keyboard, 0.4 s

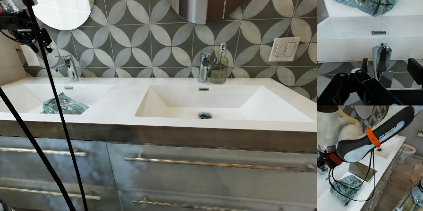R -520 72 731, 3 90 44, -99 -3 13, 61. Camera 264, -1 44 90, 100 3 0

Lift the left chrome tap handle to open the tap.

> a3 r15 w39 i3 l1 x1
